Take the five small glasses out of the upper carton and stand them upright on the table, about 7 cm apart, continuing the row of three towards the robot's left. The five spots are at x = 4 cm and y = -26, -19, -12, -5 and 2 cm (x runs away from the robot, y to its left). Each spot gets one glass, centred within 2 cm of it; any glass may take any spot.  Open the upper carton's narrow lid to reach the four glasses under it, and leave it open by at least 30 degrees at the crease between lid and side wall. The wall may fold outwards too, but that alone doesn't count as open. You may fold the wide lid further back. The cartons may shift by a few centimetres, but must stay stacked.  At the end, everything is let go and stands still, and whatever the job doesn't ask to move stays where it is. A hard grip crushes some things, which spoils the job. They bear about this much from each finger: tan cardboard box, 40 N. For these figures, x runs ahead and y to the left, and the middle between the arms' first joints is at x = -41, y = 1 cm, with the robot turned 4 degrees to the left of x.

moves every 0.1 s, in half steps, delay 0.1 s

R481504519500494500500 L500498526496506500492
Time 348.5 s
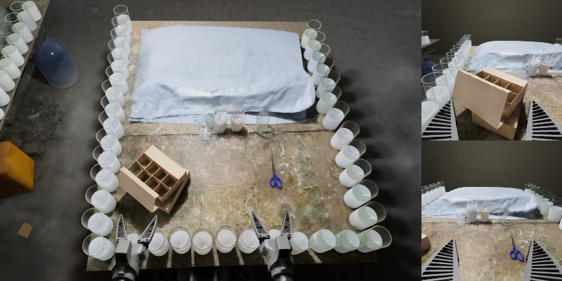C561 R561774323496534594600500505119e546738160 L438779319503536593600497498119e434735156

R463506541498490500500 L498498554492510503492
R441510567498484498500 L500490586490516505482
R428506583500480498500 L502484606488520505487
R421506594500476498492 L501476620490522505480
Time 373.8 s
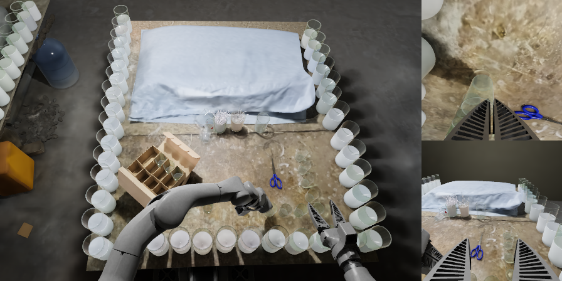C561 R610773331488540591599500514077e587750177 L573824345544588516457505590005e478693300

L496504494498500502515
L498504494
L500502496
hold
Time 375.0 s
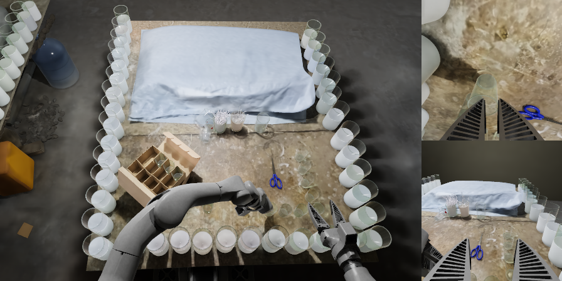C561 R610773331488540591599500514077e587750177 L573821343544589515458506590020e476691300

L457402521502486502500e432438525
L413426538498470502500e398456534
L373464549494456502500
L360478556496452502500
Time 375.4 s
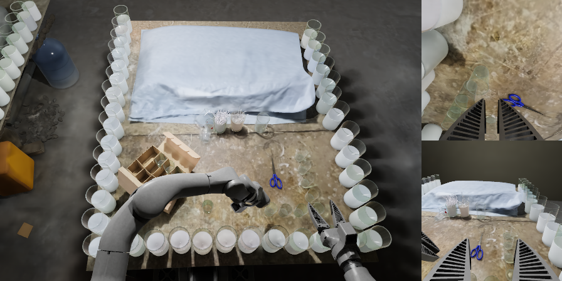C561 R610773331488540591599500514077e587750177 L562806346540589520445506583020e463681304

L370472560498450498500
L370472558498448498500
L368474558496448498500
L366476558496450500500e397504495
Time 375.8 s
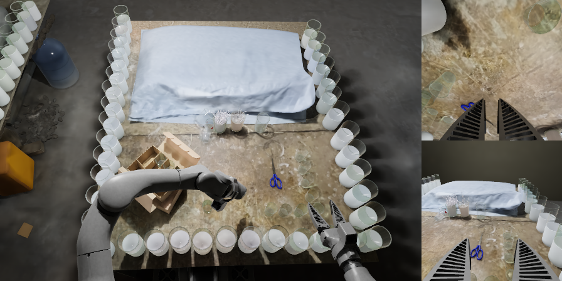C561 R610773331488540591599500514077e587750177 L535802355531591528420508560020e442678307

L362478558496450500500e401508489
L363484550494448498500
L363482552496448500500
L362480554496446500500
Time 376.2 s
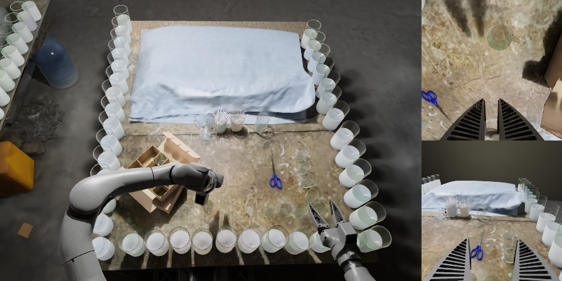C561 R610773331488540591599500514077e587750177 L509798365519592533405509529020e425678305

L362480554496446500500e434506479
L361484552496444502500e444508480
L367492548494440500500
L371494548494438500500
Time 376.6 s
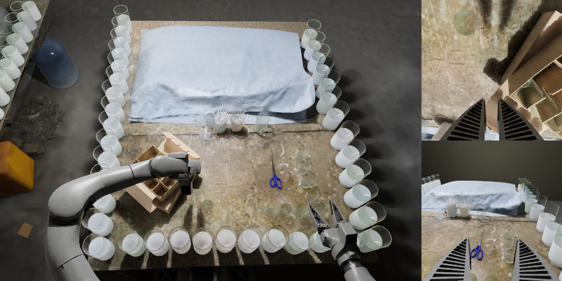C561 R610773331488540591599500514077e587750177 L482795374506594534401508493020e414679301

L373494547496438500500
L377496543496438502505
L379496541494440502505
L400496535496450500505e514488505
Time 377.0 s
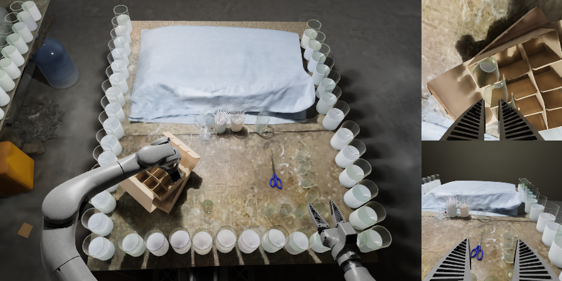C561 R610773331488540591599500514077e587750177 L457794382491595530412506453023e411679300

L418496530496458500500e521484507
L454488525500476502500
L481492513502490502500
L494498500
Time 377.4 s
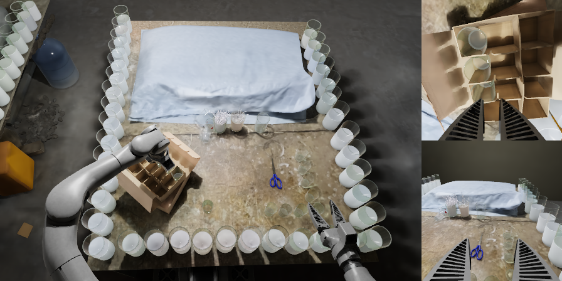C561 R610773331488540591599500514077e587750177 L445794386485596525425505434025e413678301

L494498500
L494498500
L494498500
L496500498
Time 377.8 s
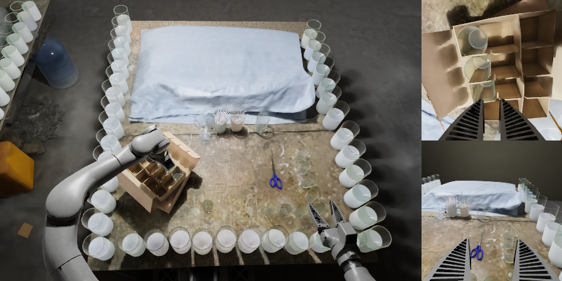C561 R610773331488540591599500514077e587750177 L445794386484596525425505434025e413678301

hold
hold
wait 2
L496518502
L492534505500502500500
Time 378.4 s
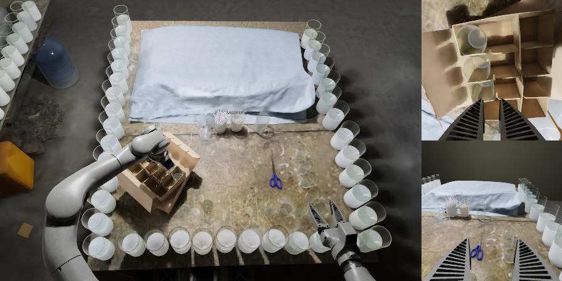C561 R610773331488540591599500514077e587750177 L444794386484596525426505433025e413678301

L492550507
L498554504e521514513
L500554500e523510512
L506540504
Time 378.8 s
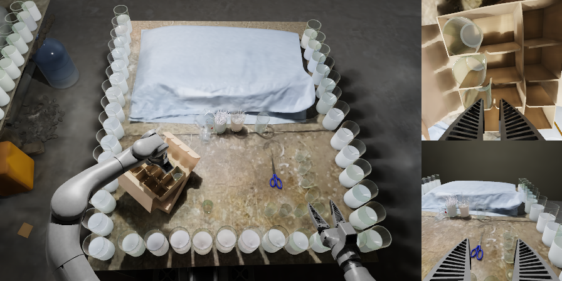C561 R610773331488540591599500514077e587750177 L442804387484596525426505433025e415681302

L506518504500502498474
L504506498498502500474
L504500500498502500490
L504502498500502500495
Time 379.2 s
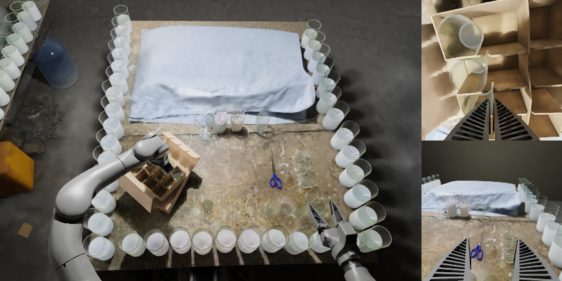C561 R610773331488540591599500514077e587750177 L442807388484596525426505433005e417682303

L502502498500502500495
hold
L502472500
L502442500
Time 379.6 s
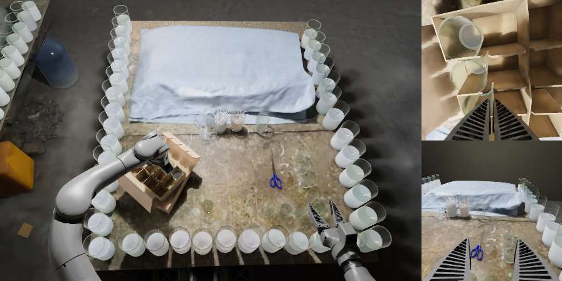C561 R610773331488540591599500514077e587750177 L442806387484596524425504434004e416681303

L504412504
L504400504
L516396499502508498496
L526396496502512498496e502430476
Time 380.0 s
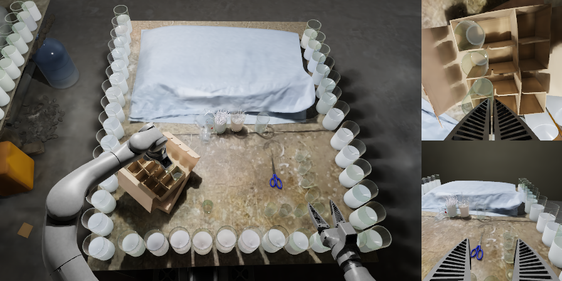C561 R610773331488540591599500514077e587750177 L443791387484596524425504434004e415674300

L569436479500532500496e513440483
L608468470504552500496
L629500454502562500496
L627506451500560500496
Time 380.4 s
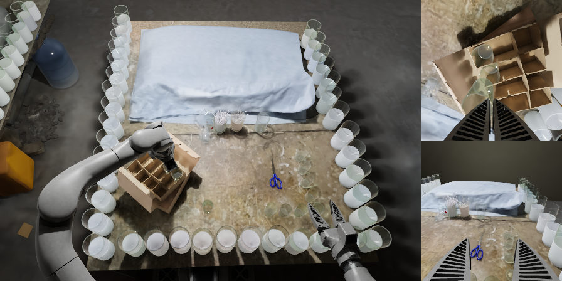C561 R610773331488540591599500514077e587750177 L457781382491596528411505454004e416665298

L631508450500562500496
L631508448500562500496
L630514446498562500496
L628520445498562500496
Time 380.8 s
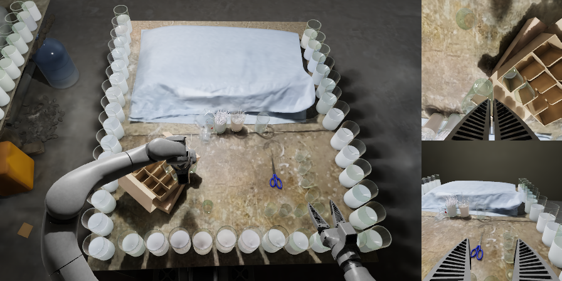C561 R610773331488540591599500514077e587750177 L482782374503596529400505494004e422664299

L626526445500560500496
L628528443500560500496
L628530443498560502496
L626530441498560502496
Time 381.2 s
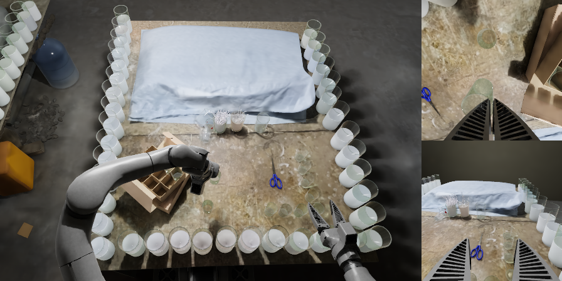C561 R610773331488540591599500514077e587750177 L508786364515595526406505535004e433666303

L626532441498562502496e576542519
L626532439498562502496e581548514
L621540433494560502496
L623536433496560502496
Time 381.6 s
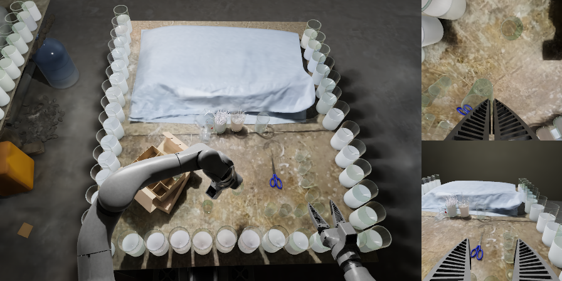C561 R610773331488540591599500514077e587750177 L533791356524595519429504570004e449673305

L608552440496552502496
L594570445496544500496
L553594462496524500496
L522608476498510500496
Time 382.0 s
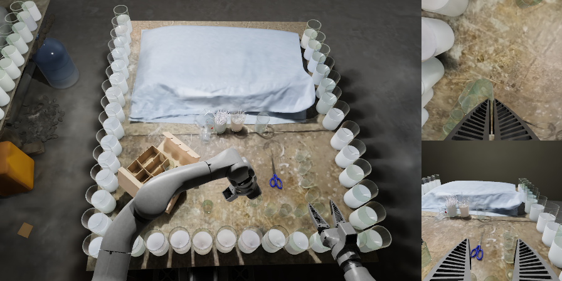C561 R610773331488540591599500514077e587750177 L552802347528596509455504589004e468681303

L509598489
L509582489
L508560493
L508544493
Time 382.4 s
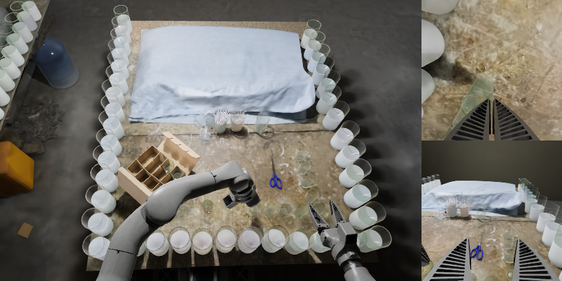C561 R610773331488540591599500514077e587750177 L553820345527596508457504590004e472691302

L508522495e502526500
L506508498e498518502
L498504494498500502518
L494504496498500502518
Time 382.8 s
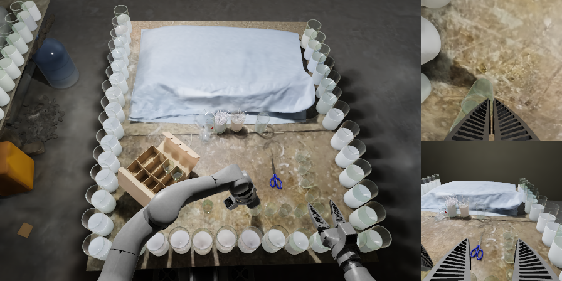C561 R610773331488540591599500514077e587750177 L555824345528596508458505590005e473695302

L500502494498500500515
L500502496
hold
hold
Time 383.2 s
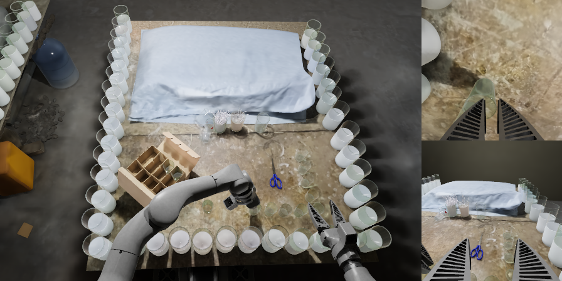C561 R610773331488540591599500514077e587750177 L555824345528596508457505590020e473695302

hold
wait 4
L500470500
L500442500
L481414511502492500500
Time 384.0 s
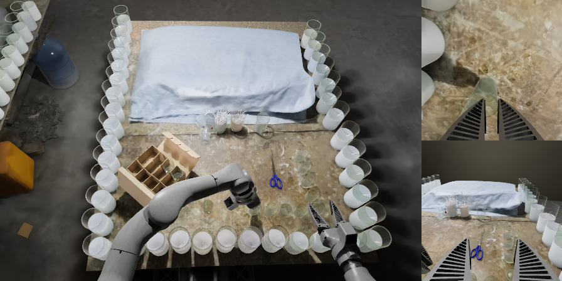C561 R610773331488540591599500514077e587750177 L555821344528596507458506590020e472694303

L463402519502484502500
L420426536500466502500
L389456546498452502500
L370476554498444502500
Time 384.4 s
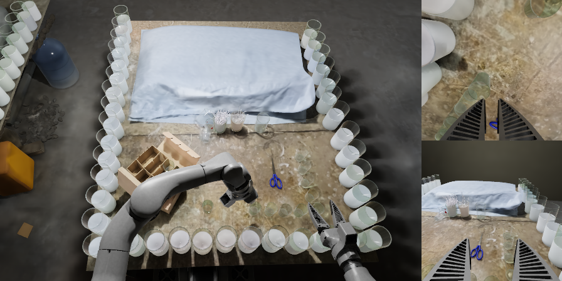C561 R610773331488540591599500514077e587750177 L545806347525596511443506582020e459686306

L376476557500442498500
L376474557500440498500e380506503
L372476557500438500500e389508494
L373482549498440500500
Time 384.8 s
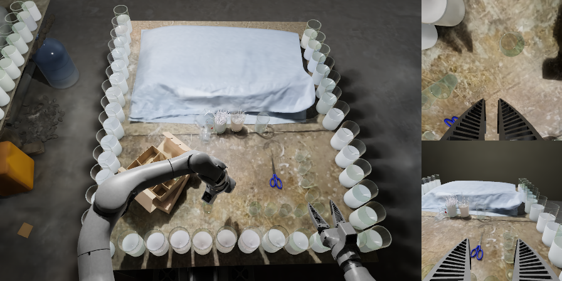C561 R610773331488540591599500514077e587750177 L520801356519596519416506554020e437685308

L373482549498440500500
L373478549498438500500
L373478549498438500500
L379484547498440500500
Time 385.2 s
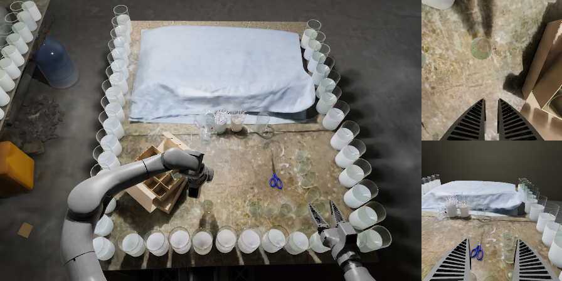C561 R610773331488540591599500514077e587750177 L496797365510597522401507516020e421685305

L385488543498440500500
L394492538498440500500e473474484
L400492535498438500500e485470487
L407482543500440500505
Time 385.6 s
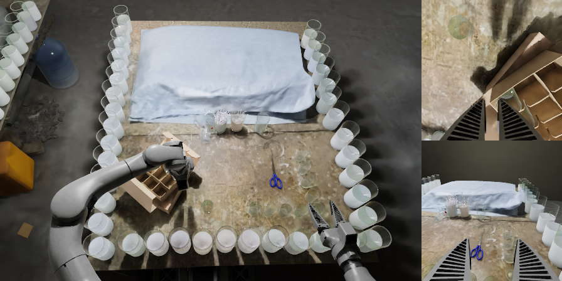C561 R610773331488540591599500514077e587750177 L474796371501598522403506475020e413683302

L405488539498440502505
L410496531498444502505
L422498526498450500500e508480499
L455500513498470500500e510480499
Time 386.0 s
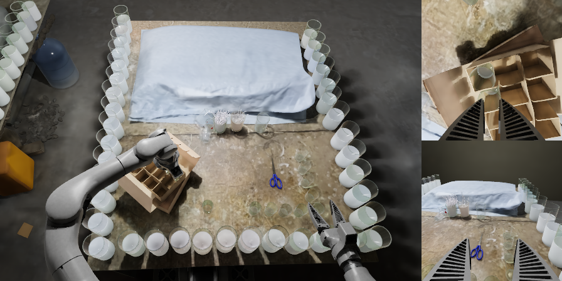C561 R610773331488540591599500514077e587750177 L457795377492598519419505441025e411681301

L485486517504490502500
L500492504
L496496502
L494496504
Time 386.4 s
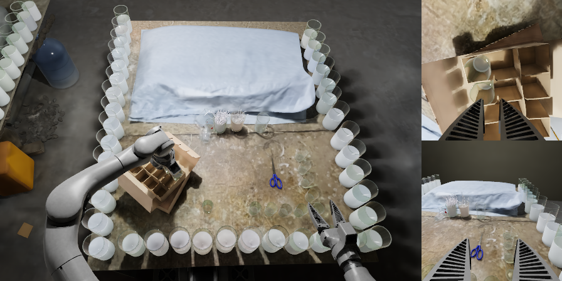C561 R610773331488540591599500514077e587750177 L454794379490598518424505435025e412679301

L494498504
L494498502
hold
hold
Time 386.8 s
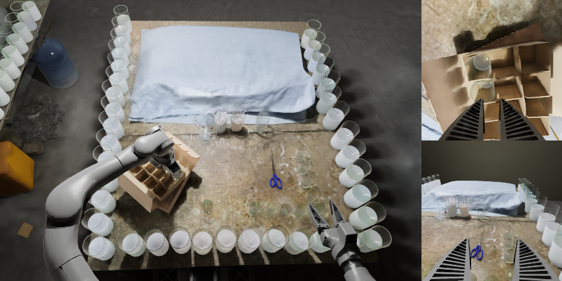C561 R610773331488540591599500514077e587750177 L453794379490598519425505435025e412679301

hold
hold
L500518498
L498536498498498498500
L500552496
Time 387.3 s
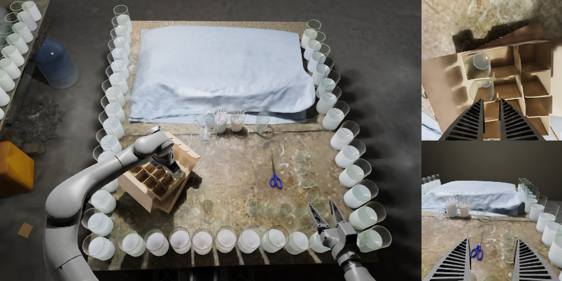C561 R610773331488540591599500514077e587750177 L453795379490598519425505434025e413680301

L500556498e521506511
L502552498e525500510
L507534508
L506516504502500500474
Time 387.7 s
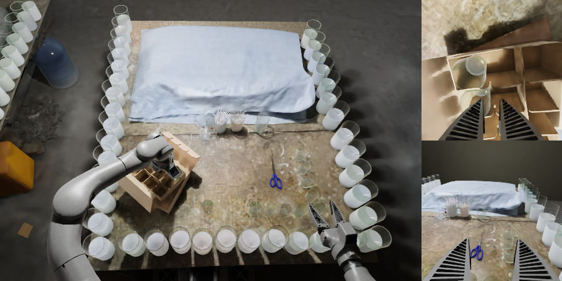C561 R610773331488540591599500514077e587750177 L452806379490598518425504434025e415682303

L504506498500500500474
L504500498500502500490
Le508488501
Le508488501
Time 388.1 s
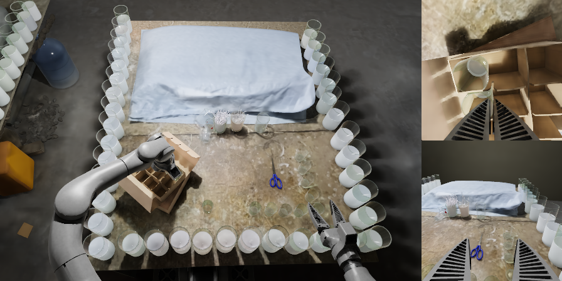C561 R610773331488540591599500514077e587750177 L453807379490598518425505434004e416682303

hold
hold
L502472500
L502442500
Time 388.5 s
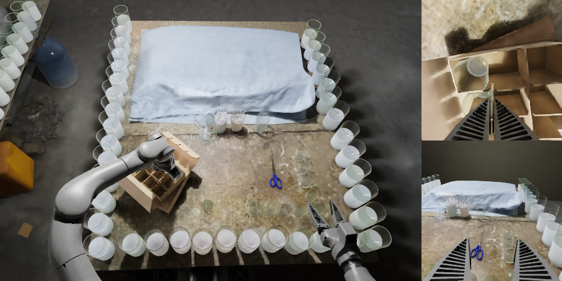C561 R610773331488540591599500514077e587750177 L452806379490598518425504434004e417680303

L504412502
L504402502
L514398499500506498496e505430480
L524400494500512498496e510428477
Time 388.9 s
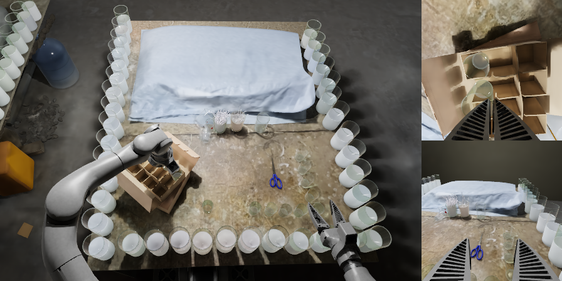C561 R610773331488540591599500514077e587750177 L452791379490598517425504434004e415673300

L555432488504534500496
L582474472502552500496
L595502461500560500496
L597506461500560500496e532480504
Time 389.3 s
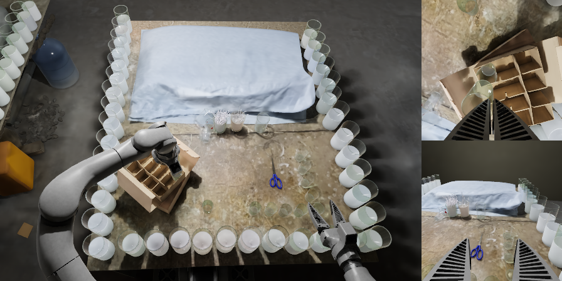C561 R610773331488540591599500514077e587750177 L463781375495598520411505454004e417665298

L599510457498560500496e540482505
L595508459500560500496
L595514459500560500496
L597522453498560500496
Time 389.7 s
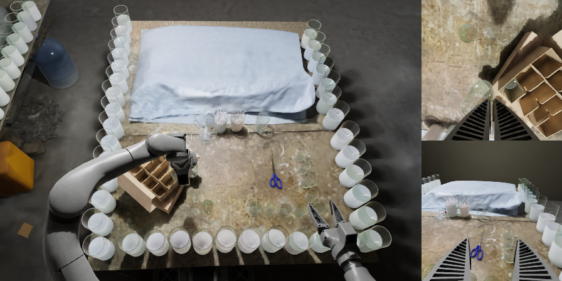C561 R610773331488540591599500514077e587750177 L482783369503598521400505494004e424663299

L597526451496558500496
L597528451496558500496
L595528451498560500496
L595530449498560500496e553534518
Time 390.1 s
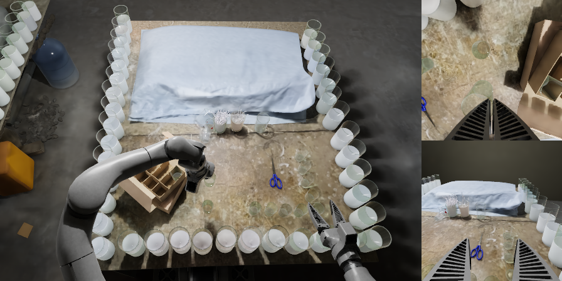C561 R610773331488540591599500514077e587750177 L501787362512598519406505534004e433666303

L592530447496560502496e559540518
L590536443494558502496
L592536443494558502496
L592534443496558502496
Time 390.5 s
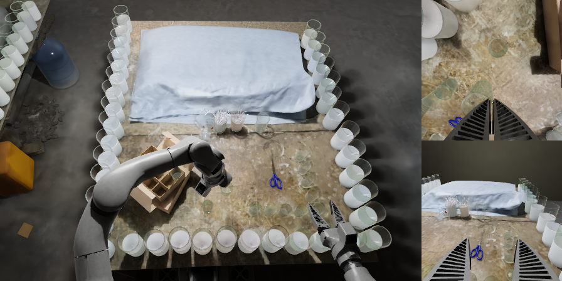C561 R610773331488540591599500514077e587750177 L520791355518598513428504569004e445673305

L582554444496552502496
L572574447494546502496
L543596459494528500496e562540493
L518608471494510500496e540546497
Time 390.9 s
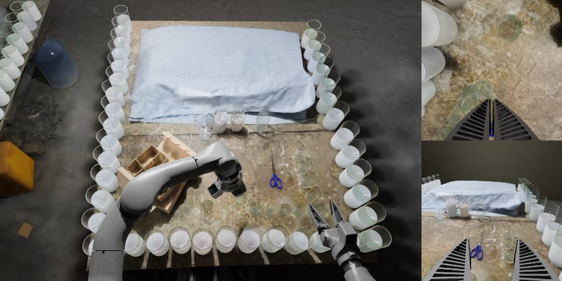C561 R610773331488540591599500514077e587750177 L535803348520598506455504589004e459681306

L510590493
L509578491
L505560492
L505546492
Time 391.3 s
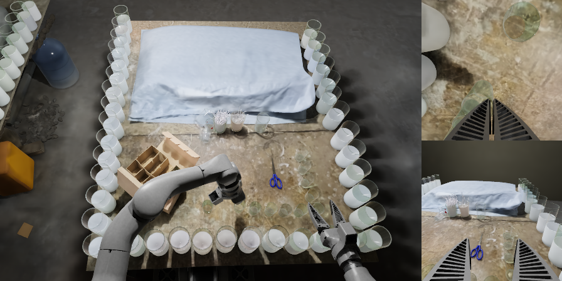C561 R610773331488540591599500514077e587750177 L536820347520598504457505590004e464689305

L504524494
L504508494
L504502496500500500518
L504502498500500500518
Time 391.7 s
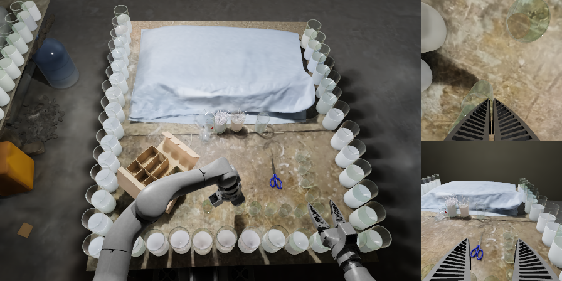C561 R610773331488540591599500514077e587750177 L536824346520598504457505590005e465692305

L506500494500502500516
L504500494
hold
hold
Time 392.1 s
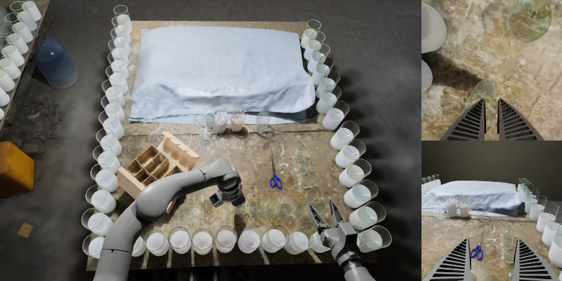C561 R610773331488540591599500514077e587750177 L537824346520598504458505590020e465692305

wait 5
L500472500
L500444500
L481416509498490500500
L463404515498482502500
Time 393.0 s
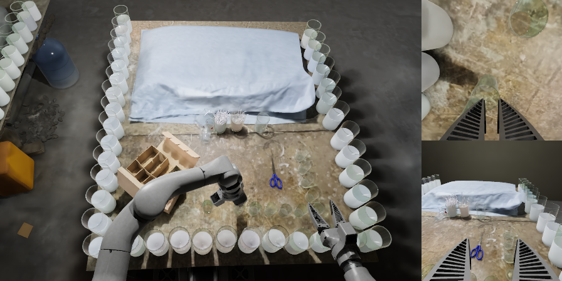C561 R610773331488540591599500514077e587750177 L538817345521598504457506590021e463688306

L430428529496464504500
L408456537494452504500
L395474542494446504500e430478507
L399478541494444502500e432476503
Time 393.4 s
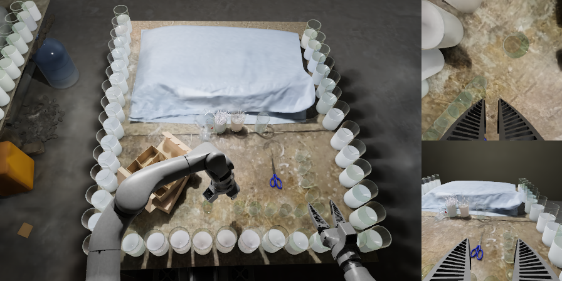C561 R610773331488540591599500514077e587750177 L525805349518598505434509575021e452681307

L403476549496444502500
L403478547496444502500
L403478545494442502500
L403478543494442502500
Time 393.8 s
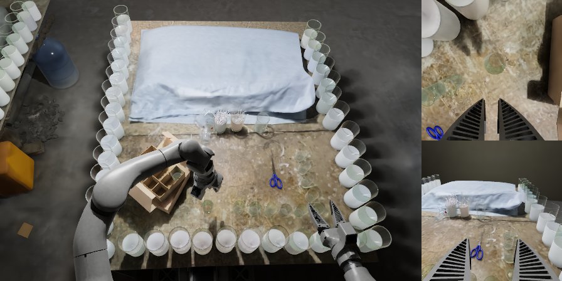C561 R610773331488540591599500514077e587750177 L507801356515599506410510543021e439677307

L405478545496444502500
L405478541494444502500e437500491
L407482539494444502500e443502490
L412488534494442502500
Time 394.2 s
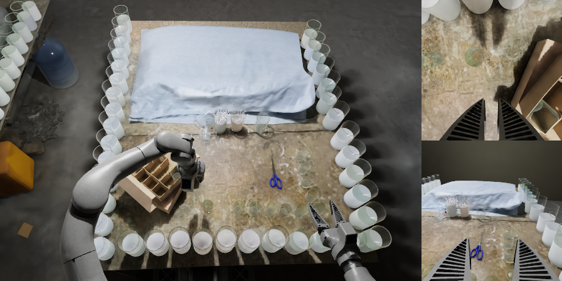C561 R610773331488540591599500514077e587750177 L488796363510599507401510505021e429675305

L418492530494442502500
L424490530494444502500
L428494527492444503505
L430494529494442502505
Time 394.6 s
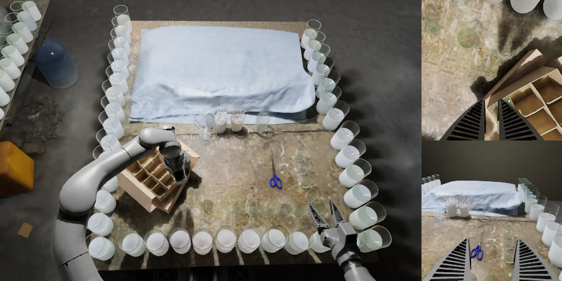C561 R610773331488540591599500514077e587750177 L473795368507600505407508465021e422675303

L436496527494446502500e496488494
L439496522494452502500e504486498
L467490518498474502500
L489494509500492500500
